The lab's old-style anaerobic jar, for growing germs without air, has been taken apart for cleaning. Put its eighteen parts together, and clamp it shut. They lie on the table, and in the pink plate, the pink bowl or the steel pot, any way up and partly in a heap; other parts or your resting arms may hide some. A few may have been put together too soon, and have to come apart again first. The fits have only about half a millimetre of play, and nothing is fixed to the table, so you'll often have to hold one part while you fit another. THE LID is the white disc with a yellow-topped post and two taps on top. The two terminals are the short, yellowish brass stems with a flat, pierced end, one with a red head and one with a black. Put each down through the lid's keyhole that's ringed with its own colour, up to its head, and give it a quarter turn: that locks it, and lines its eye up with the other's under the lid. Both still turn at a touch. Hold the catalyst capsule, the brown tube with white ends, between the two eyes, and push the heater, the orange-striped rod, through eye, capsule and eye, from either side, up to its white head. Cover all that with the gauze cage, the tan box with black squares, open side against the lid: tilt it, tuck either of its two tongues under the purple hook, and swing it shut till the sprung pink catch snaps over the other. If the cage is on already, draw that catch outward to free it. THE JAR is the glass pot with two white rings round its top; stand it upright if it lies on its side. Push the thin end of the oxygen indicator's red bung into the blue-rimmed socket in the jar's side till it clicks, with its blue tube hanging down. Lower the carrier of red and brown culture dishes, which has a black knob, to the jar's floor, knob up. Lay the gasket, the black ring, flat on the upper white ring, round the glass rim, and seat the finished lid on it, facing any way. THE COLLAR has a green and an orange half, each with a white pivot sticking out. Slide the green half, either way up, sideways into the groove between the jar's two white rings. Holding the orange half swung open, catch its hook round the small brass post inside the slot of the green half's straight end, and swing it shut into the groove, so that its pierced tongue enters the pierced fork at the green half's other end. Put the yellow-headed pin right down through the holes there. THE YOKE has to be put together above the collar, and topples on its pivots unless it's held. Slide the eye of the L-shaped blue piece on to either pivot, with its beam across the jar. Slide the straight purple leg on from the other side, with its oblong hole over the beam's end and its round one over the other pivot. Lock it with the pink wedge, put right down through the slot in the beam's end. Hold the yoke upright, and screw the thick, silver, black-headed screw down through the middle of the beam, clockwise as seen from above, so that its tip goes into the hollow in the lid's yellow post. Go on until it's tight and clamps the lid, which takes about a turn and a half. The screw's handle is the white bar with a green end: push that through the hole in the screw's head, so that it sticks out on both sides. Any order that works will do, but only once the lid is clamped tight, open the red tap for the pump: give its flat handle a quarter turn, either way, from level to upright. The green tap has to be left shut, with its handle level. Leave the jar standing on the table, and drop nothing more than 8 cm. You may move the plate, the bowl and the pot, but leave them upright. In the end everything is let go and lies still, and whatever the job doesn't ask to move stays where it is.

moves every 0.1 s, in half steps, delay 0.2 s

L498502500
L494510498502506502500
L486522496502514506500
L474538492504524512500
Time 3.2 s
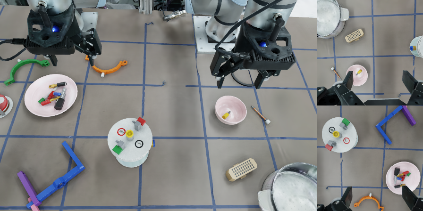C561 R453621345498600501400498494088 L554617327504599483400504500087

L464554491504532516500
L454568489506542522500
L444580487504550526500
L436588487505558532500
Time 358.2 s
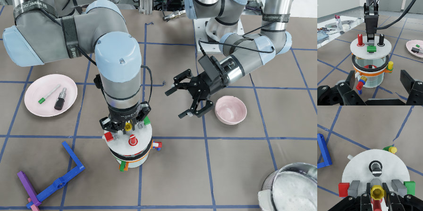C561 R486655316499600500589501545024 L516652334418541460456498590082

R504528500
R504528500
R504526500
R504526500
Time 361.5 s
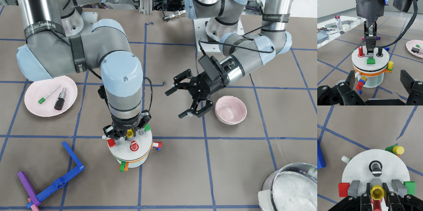C561 R487667316499600500589501545024 L516652334418541460456498590082

R500500500502500500514
R500500500502500500508
R500500500502500500508
R500502500502500500508
R500502500500500500508
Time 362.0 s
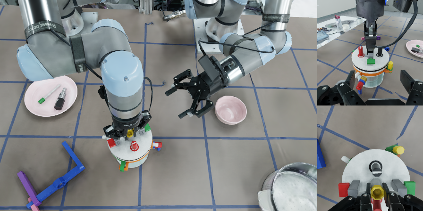C561 R487667316499600500589501546024 L516652334418541460456498590082

hold
R500484498
R500472498
R500464500
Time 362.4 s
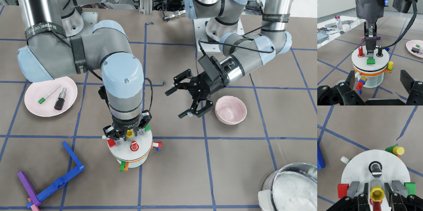C561 R487667316499600501589501546032 L516652334418541460456498590082

R500456500
R500452500
R500454500
R500464500
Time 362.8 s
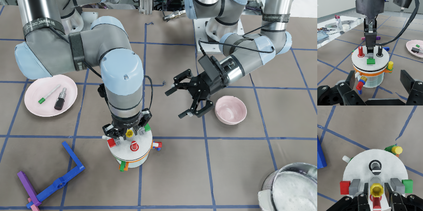C561 R487664316499600501589501546032 L516652334418541460456498590082

R500474500
R500484500
R500490500
R500494500
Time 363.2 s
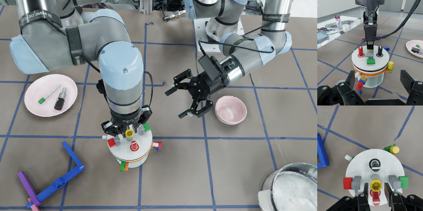C561 R487660316499600501589501546032 L516652334418541460456498590082

hold
hold
hold
hold
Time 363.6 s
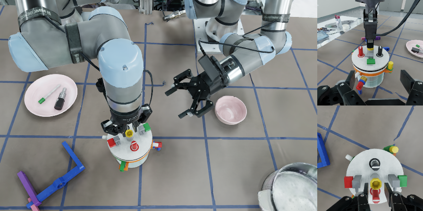C561 R487659316499600500589501546032 L516652334418541460456498590082

hold
R486490490502512498500
R453462467506538494500
R421434445512562492500
R411424441512570492500
R427440453510556494500
R449462469508538496500
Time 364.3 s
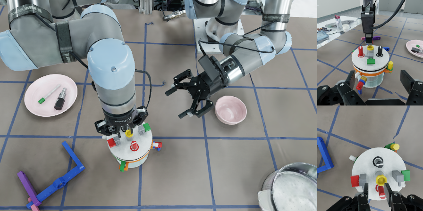C561 R483655313501600502594498534032 L516652334418541460456498590082

R472480482504520498500
R486492492504510498500
R492498496
R496500498
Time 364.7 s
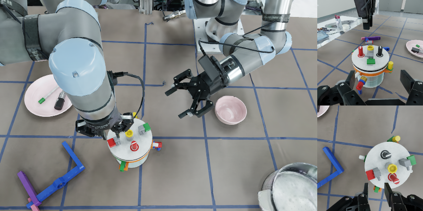C561 R476649308504600505599496516032 L516652334418541460456498590082

hold
hold
hold
R492510494500506500500
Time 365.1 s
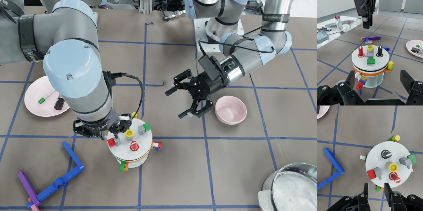C561 R475648308504600506599495514032 L516652334418541460456498590082

R470534480504522498500
R437568459508548496500
R399608440514574494500
R363642426518600492500
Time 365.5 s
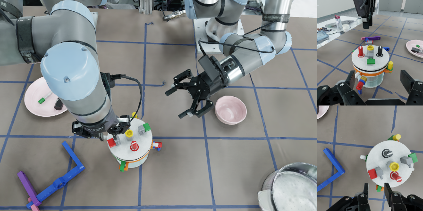C561 R474650307505600506599494511032 L516652334418541460456498590082

R335664423524616490500
R321674427526626490500
R359636446522598492500
R365628456520592492500
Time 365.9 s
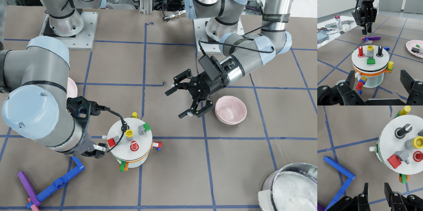C561 R459665298511599510596492474032 L516652334418541460456498590082

R381612468518580494500
R402592478516566494500
R430564485512546496500
R458540493508528498500
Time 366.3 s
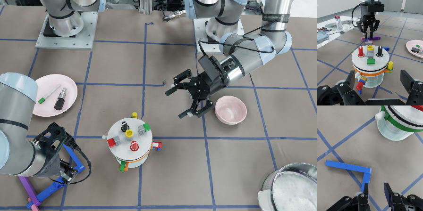C561 R442681292520597513577493437032 L516652334418541460456498590082

R478522498504514500500
R490512500502506500500
R496506502
R498504502
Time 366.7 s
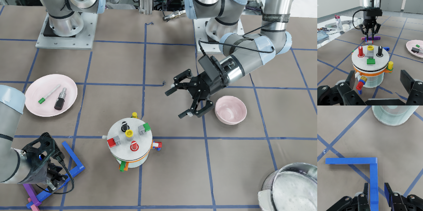C561 R436687291523596514567495426032 L516652334418541460456498590082

hold
hold
hold
hold
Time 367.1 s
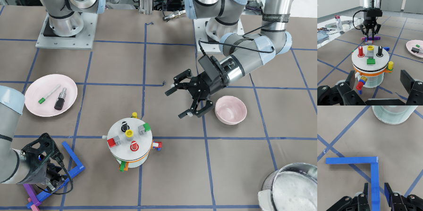C561 R435687291523596514566495425032 L516652334418541460456498590082

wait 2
R502506500500500500506
R504512502500500500506
R506524504500500500506
R508534506500500500506
R508532506
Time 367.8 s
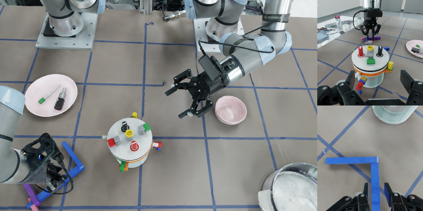C561 R435688291523596514566495425034 L516652334418541460456498590082

R510536506
R510538506
R510536506
R512538506
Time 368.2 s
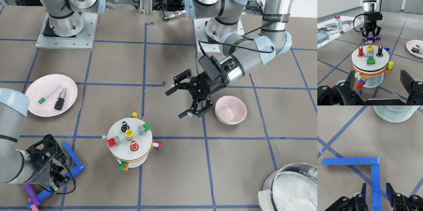C561 R436692292523596513566495425038 L516652334418541460456498590082

R512540506
R510536506
R510532504
R508522504
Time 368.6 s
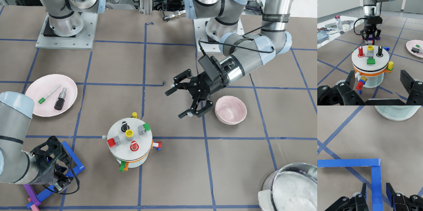C561 R437696292523596513566495425038 L516652334418541460456498590082

R506516502
R504508502500500500462
R502506500500500500462
R502504500500500500462
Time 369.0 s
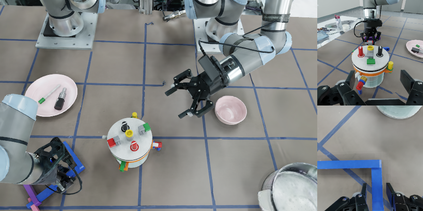C561 R438699293523596513566495425038 L516652334418541460456498590082

hold
R502502500500500500469
R502502502500500500481
R502490502500500500481
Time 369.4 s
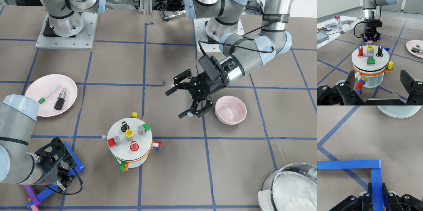C561 R438699293523596513566495425019 L516652334418541460456498590082

R500476502500500500481
R500470502
R500458500
R500450498
R498446496
R498452496
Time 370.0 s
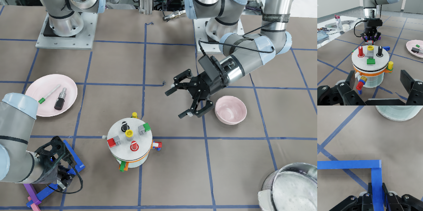C561 R438697293523596514566495425019 L516652334418541460456498590082

R498452496
R498450496
R498452496
R498460496
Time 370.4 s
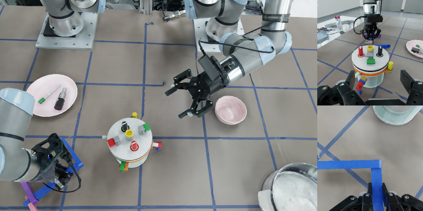C561 R438692293523596514566495425019 L516652334418541460456498590082

R500470496
R500480496
R500486496
R500488496
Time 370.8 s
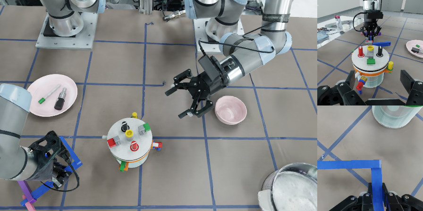C561 R438689293523596514566495425019 L516652334418541460456498590082

R498490498
R498490498
R498494498
R498496498
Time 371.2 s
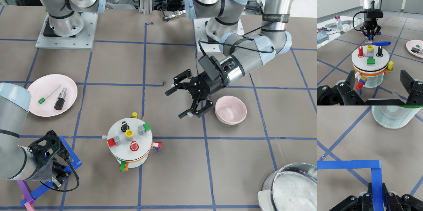C561 R438688293523596514566495425019 L516652334418541460456498590082

hold
hold
hold
hold
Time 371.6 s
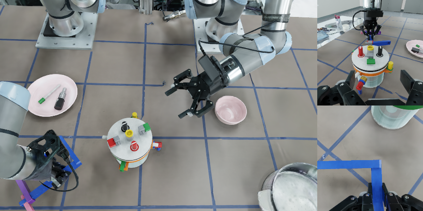C561 R438687293523596513566494425019 L516652334418541460456498590082

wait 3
R508490506498502502490
R528456520492506508490
R555408541482514518490
R585356571472524526490
R606310600460534531490
R587342587464530525490
R590326609456536523490
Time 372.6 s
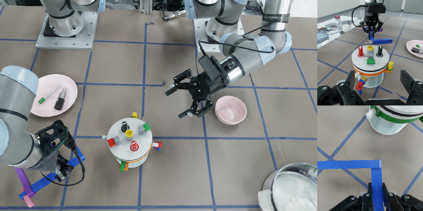C561 R443677297517598506563494422019 L516652334418541460456498590082

R586322625452540519490
R584318641448542515490
R574330641448540509490
R556366617458532505490
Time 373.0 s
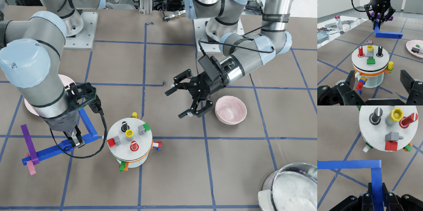C561 R454656309506599487552486416019 L516652334418541460456498590082

R535410581470522500490
R521448550482514500490
R510474528490508500490
R506488514496504500490
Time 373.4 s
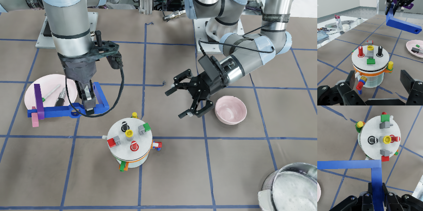C561 R462639323500595469540472413019 L516652334418541460456498590082

R502494508
R502498504
hold
hold
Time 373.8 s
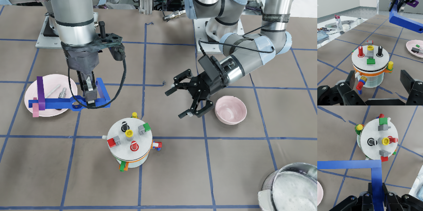C561 R462636325500594466538469413019 L516652334418541460456498590082

hold
R504504502498500500490
R514510506494504498490
R530518512486510498490
R548526519478516494490
R567534533470522492490
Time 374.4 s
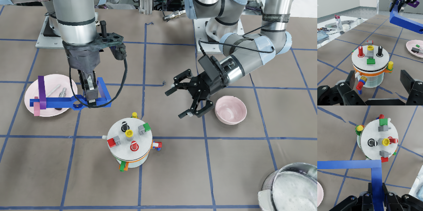C561 R463637326499594466538468413019 L516652334418541460456498590082

R579538547462528487490
R589540565456532481490
R591536583452534475490
R590532599449536469490
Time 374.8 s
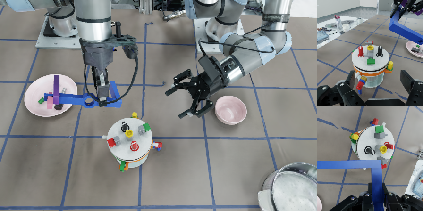C561 R470641329499589455529458414019 L516652334418541460456498590082

R580524611451534463490
R568516619453534459490
R554508621457530457490
R542502613461526459490
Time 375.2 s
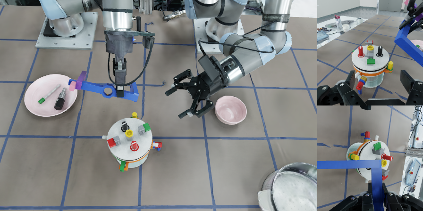C561 R481645340501579438511438422019 L516652334418541460456498590082

R528498600469522462490
R517496576478516470490
R509496550486510480490
R504498528492506488490
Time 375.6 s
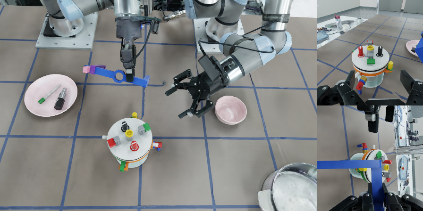C561 R487646354505567426491426433019 L516652334418541460456498590082

R502498514496502494490
R502500506
hold
hold
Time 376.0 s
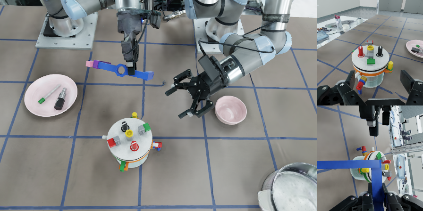C561 R488645358507563423484424437019 L516652334418541460456498590082

hold
hold
hold
L498510496506504496500
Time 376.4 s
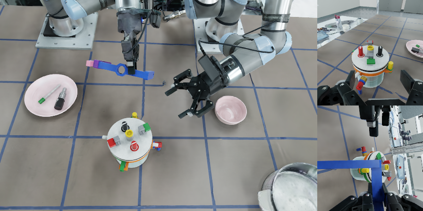C561 R488645359507563422484424437019 L516652334418541460456498590082

L496522490512506494500
L496532484518510492500
L494536482520512490500
L496530484516510492500
L494534488518512492500
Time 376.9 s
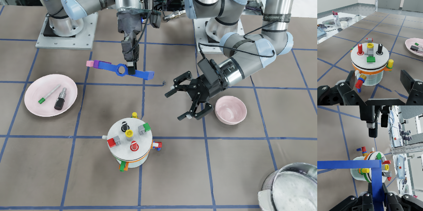C561 R488645359507563422484424437019 L516654333418544464457495590082

L492538490522516492500
L490542492524518490500
L492538494522516492500
L488538502526520490500
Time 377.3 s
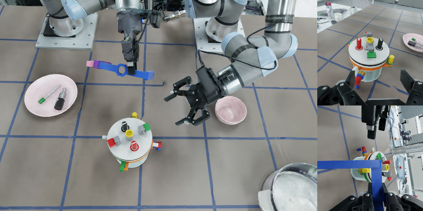C561 R488645359507563423484424437019 L516658331418550471462490592082

L486538508530526490500
L488532512528524492500
L486526522530528492500
L485520532532530491500
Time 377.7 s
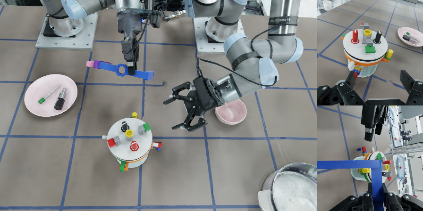C561 R488645359507563423484424437019 L514663331419556484469481593082

L487514532528528494500
L487506538528528496500
L487500542526528498500
L487494546526528498500
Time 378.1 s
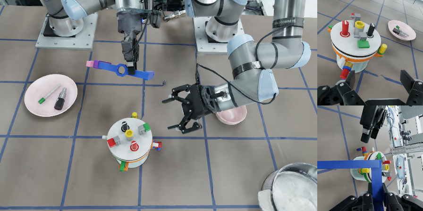C561 R488645359507563423484424437019 L513666334420559500479471593082

L489494540522522498500
L491488540520522500500
L493484540520520500500
L493480542520520502500
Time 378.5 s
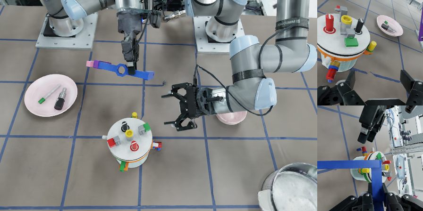C561 R488645359507563422484424437019 L511665339421560515488461591082

L493478544520522502500
L495480538516518502500
L495478536516518502500
L495476536516516502500
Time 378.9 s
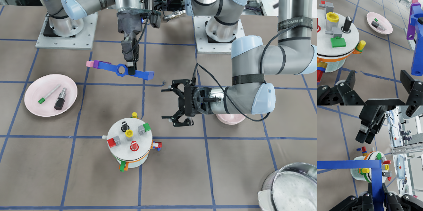C561 R488645359507563422484424437019 L510663344423558527496454589082

L495472536516516502500
L495470538516516504500
L495468540516518504500
L497474534514516504500
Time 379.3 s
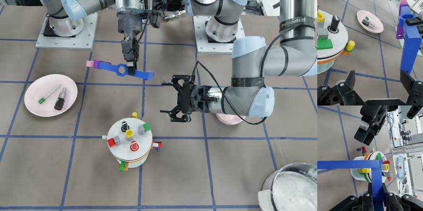C561 R488645359507563422484424437019 L510660348425555536503448585082

L497472532512514504500
L499470532512514504500
L499468532512514504500
L499464534514514504500
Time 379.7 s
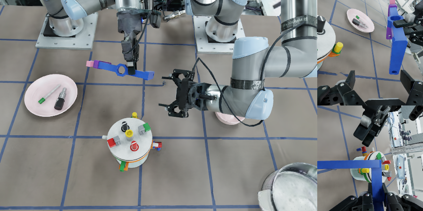C561 R488645359507563422484424437019 L509657352426551544509443582082

L497464534514514506500
L497462534514514506500
L498468530512512504500
L498478520508508504500
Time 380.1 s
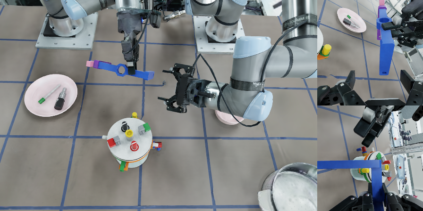C561 R488645359507563422484424437019 L509653356428548551515439578082

L500486512504506502500
L500494506
L500498504
hold
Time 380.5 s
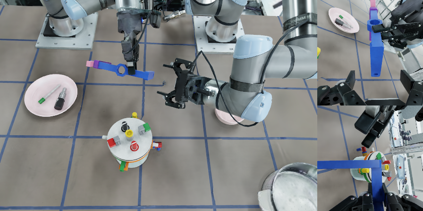C561 R488645359507563422484424437019 L509650359430544555518436575082

hold
hold
hold
L494502502502500500461
L490506506502500500461
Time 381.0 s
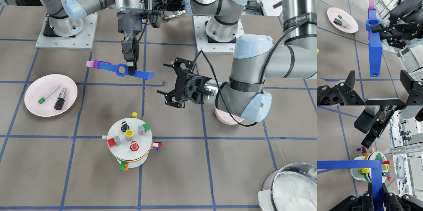C561 R488645359507563422484424437019 L509649360430544556519436574082

L486508510502498500461
L482510514
L482512516502498498475
L482510516500498498490
